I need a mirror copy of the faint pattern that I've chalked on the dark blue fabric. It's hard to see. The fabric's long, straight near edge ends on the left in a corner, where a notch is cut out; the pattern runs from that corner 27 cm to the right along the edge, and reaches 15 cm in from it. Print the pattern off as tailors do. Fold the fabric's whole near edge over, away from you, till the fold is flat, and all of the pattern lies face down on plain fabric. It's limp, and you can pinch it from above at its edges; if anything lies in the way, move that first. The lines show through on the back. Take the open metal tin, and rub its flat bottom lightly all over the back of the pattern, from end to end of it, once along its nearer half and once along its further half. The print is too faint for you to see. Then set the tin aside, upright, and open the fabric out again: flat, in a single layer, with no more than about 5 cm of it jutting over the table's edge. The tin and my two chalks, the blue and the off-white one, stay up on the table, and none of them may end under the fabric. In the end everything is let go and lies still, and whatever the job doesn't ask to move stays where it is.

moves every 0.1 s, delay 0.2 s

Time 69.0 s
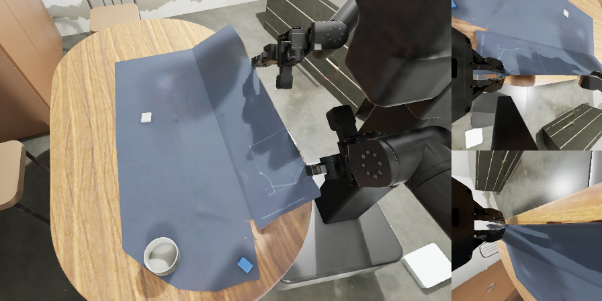C555 R529661466461572558408472473009e613571460 L563661346485588544596503528009e594569247

R508530501494497497491 L508530503497500498491
R504517501497498498491 L505518502
R502515500497499498491 L503514502499500499491
R501517499496499498491 L502516501498500499491e504509509
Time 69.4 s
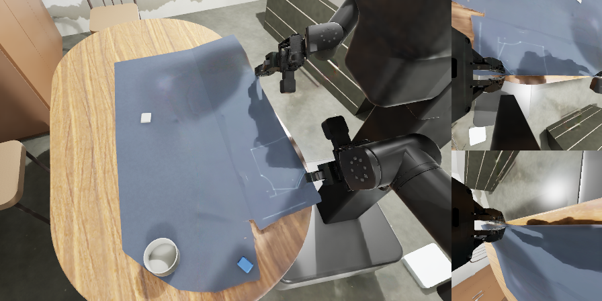C555 R534674467464579550407475473009e611570462 L567675347488591540596501528009e593576253

R500515499497499499491 L501515501e504509509
R499512499497499499491 L502512502
R500511499497499499491 L501510501499500499491
R500508499 L501508501
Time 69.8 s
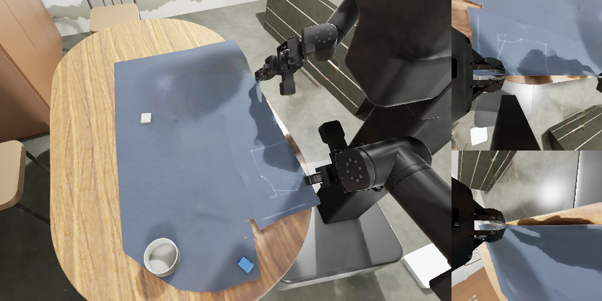C555 R535680468465581547407476473009e610571463 L568680347489592538596500528009e594579255

R500507498499499499491 L500506501
R500508498498499499491 L500506500499500500491
R500508498 L500507500
R500507499498499500491 L500507501
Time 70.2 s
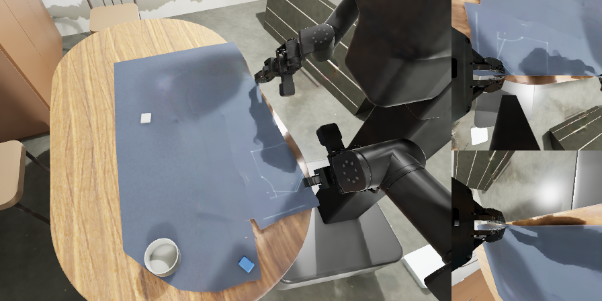C555 R535684468466583544407476473009e609571463 L568684347489592537596500528009e594581257

R500505498 L500504500
R500502498
hold
R500500498
